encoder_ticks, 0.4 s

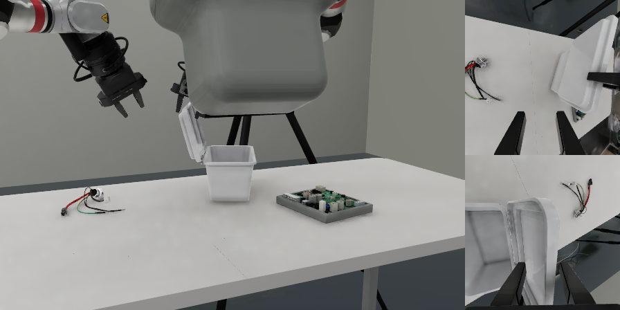R joints -74 -44 61 -94 111 -68 -3, 388 -27 240, 12 30 -95, 35 88 32, 45. L joints -39 66 -33 -121 -114 -57 -146, 351 132 259, 39 -47 -80, -3 -87 49, 39. Camera -839 360 382, 90 -38 -20, -39 -92 0
1205,1547,2737,974,3306,1275,2014,45,1604,2796,1673,667,748,1398,383,39

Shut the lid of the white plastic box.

1259,1482,2715,919,3284,1322,1977,44,1604,2796,1673,667,748,1398,383,39
